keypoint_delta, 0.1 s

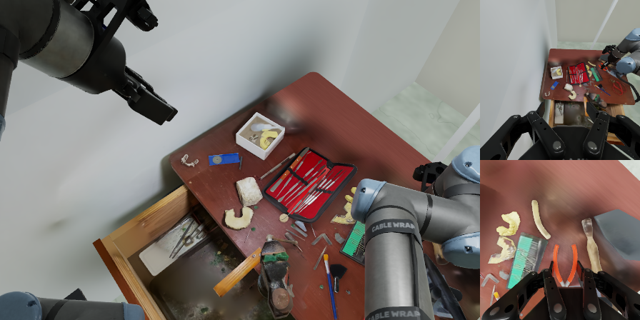R 398 823 316, 0 100 -1, 97 0 -25, 51. L -128 414 376, 35 88 33, 67 1 -74, 88. Camera 851, 0 84 54, 100 0 0

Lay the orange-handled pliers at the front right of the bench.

R500489500538500491461500510
